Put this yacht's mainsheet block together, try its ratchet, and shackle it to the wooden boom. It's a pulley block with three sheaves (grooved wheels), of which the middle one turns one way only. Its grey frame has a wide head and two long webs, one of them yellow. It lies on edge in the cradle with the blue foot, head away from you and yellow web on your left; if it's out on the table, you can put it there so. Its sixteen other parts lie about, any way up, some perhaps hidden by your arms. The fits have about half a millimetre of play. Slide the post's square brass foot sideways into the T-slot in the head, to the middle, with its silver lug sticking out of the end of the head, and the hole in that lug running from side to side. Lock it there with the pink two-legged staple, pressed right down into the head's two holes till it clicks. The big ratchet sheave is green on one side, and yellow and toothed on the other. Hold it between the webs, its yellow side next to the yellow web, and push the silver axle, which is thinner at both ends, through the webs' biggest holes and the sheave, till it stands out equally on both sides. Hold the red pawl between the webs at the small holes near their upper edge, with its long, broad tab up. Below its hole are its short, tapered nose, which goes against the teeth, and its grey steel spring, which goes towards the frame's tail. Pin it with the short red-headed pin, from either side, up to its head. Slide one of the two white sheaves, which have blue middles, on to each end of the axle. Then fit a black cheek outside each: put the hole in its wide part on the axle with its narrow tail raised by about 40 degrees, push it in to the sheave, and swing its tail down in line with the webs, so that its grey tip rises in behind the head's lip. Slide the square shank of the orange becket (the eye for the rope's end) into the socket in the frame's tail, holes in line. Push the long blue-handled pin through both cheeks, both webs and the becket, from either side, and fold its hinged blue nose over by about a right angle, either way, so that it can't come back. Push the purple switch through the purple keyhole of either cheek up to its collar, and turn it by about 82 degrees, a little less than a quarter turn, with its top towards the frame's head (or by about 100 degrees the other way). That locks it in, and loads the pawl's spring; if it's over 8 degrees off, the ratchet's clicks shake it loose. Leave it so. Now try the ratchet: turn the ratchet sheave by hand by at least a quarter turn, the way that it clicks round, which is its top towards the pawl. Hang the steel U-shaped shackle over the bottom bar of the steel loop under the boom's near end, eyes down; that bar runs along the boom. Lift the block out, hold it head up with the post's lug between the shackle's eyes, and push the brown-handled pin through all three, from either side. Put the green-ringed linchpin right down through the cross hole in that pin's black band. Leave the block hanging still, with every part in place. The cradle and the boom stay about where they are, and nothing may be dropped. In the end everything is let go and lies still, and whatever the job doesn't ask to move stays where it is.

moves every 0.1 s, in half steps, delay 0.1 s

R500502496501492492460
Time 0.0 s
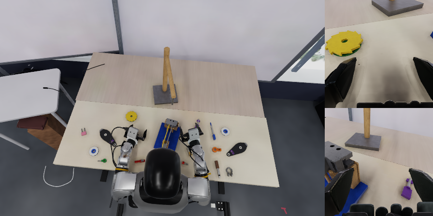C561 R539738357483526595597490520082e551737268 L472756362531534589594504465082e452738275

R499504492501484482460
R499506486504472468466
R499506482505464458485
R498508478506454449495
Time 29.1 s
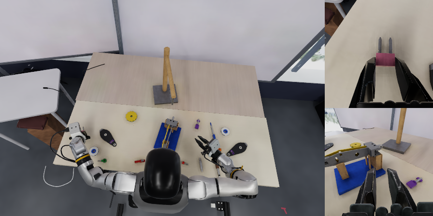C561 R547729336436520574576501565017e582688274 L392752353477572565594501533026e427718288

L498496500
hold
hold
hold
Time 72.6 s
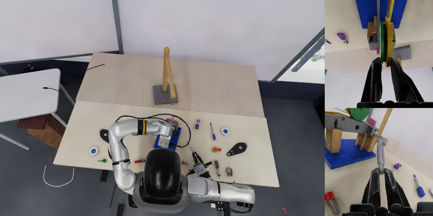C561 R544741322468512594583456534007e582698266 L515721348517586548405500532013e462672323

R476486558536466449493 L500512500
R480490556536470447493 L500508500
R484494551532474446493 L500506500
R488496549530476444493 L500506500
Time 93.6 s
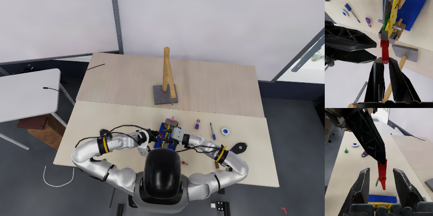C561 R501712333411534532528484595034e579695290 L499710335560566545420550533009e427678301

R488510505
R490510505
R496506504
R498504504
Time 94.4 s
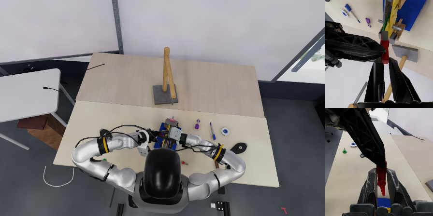C561 R498713335412534533529484594013e578697292 L499710335560566545420550534009e427678301

R500502498500500498493
R500502498500500498493
hold
hold
hold
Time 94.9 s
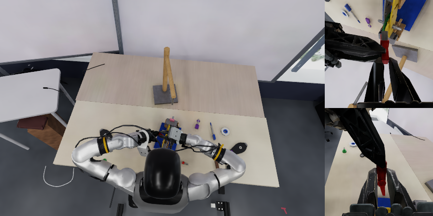C561 R498713335412534533529483594013e578697292 L499710335560566545420550534009e427678301

hold
L500500500500500500514
L500500500500500500510
L500500500500500500507
R500496502
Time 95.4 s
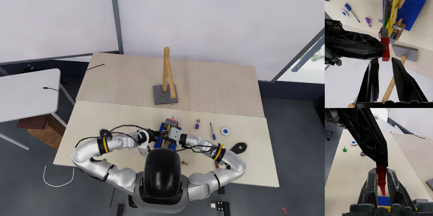C561 R499714334413536533529484594013e578697292 L499710335560566546420550533018e427678301

R500496502
R500496502
L483482487
L466464474498498500500
R529500506500510504490 L486470475476484498518
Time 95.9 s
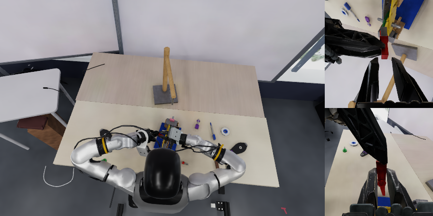C561 R498713334412535533529483594013e579696291 L497708335559565547420549533018e427677300

R557502510500520506490 L519492481456472495518
R595504513501534510490 L544512497441460492510
R611498512503540516490 L543522511439450494500
R617492514505542518490 L545532513437448495500
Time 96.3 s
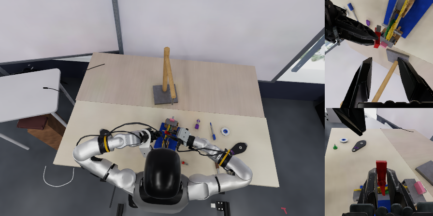C561 R512717336418535546544486589013e581692282 L502706332555574539418556510036e431675304

R614484518507542520490 L543538513438446497500
R622488521507546520490 L544548501440446496500
R632496522503550520490 L544554493442446496500
R642500522501554518490 L543566479442446496500
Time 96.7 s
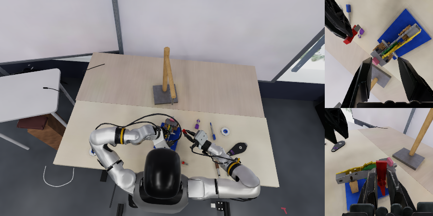C561 R533716339431527567567490573013e581680272 L511713332548585524422553466036e444676318

R650506521501556516490 L544576471442448496500e571556545
R640510518499550514490 L543588457442448498500e571580539
R629512515499546512490 L545590451446448496500
R601512509497536510490 L542590447448450498500
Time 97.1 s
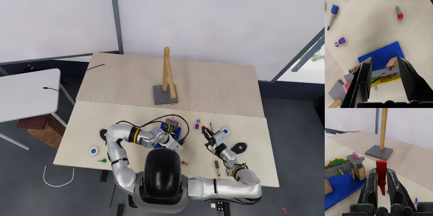C561 R557716343452520586587496549013e580677271 L520729325545589504439534428036e457687325

R581512506497530508490 L540590445450454498500
R548510502496518504490 L535576455460462497500
R526510498496510500490 L529562464468468498500
R512510495 L522540476480478497500
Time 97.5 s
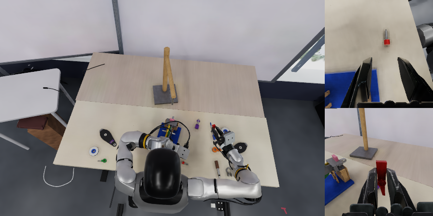C561 R568717345464518592593501536013e580678271 L528745314547588489462508408036e466707324

R510510495 L517528481486486499500
R508508495 L507512491494494498500e502506498
R508508495 L506502494e500496502
R508506497 L501496492
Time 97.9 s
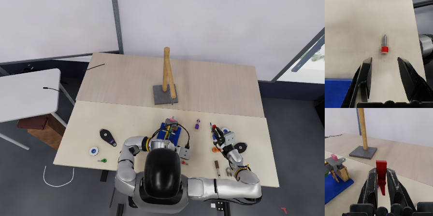C561 R568717344465519592593501536013e580678271 L530750313548587486471501404036e469714321

R504504500 L501496492
R504502500 L501496492
L502496494
L502496494
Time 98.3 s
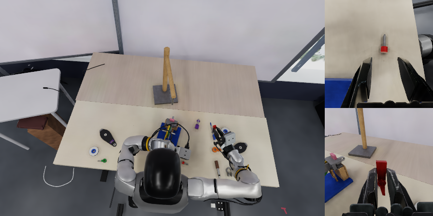C561 R569718344465520592594501535013e580678271 L530750312548586486471500404036e468713322

L502498496
hold
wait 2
L508520497500504500500
L516542497498506500500
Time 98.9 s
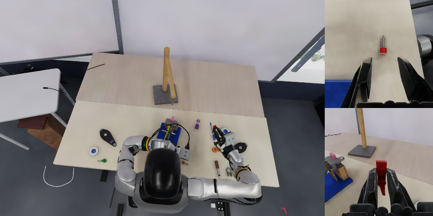C561 R569718344465520592594501535013e580678271 L530750311549586485469501405036e468713322

L516548501
L514542501500502500500
L510530499
L508524501
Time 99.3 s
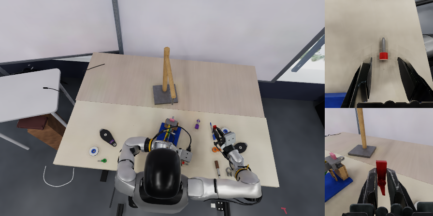C561 R569718344465520592594501535013e580678271 L533757311548586483467500406036e469714321

L504514500
L502508500
L500504500500500500469
L502504500500500500469
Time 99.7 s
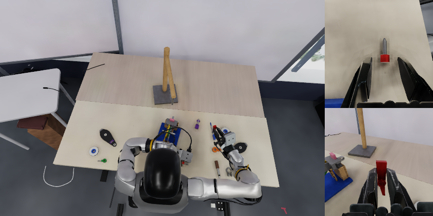C561 R569718344465520592594501535013e580678271 L533759311548586483467500406029e470715321

L502502502500498500483
L500502502500498500494
L498502502500498500494
L498502502500500500494
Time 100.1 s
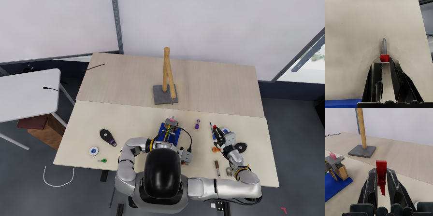C561 R569718344465520592594501535013e580678271 L534759310548586483466500406012e470715321

L496488502
L492476503
L492450503
L496432500
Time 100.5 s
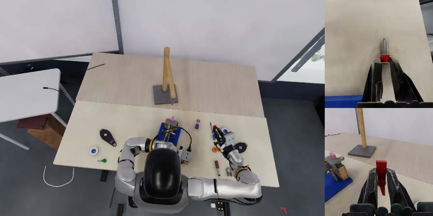C561 R569718344465520592594501535013e580678271 L533757311548586484467501406012e470714321

L498448498
L498474496
L500490496
L502494498
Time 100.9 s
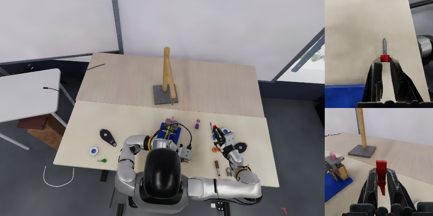C561 R569718344465520592594501535013e580678271 L532750312548586484467500406012e470712322

L502494498
L502496500
hold
hold
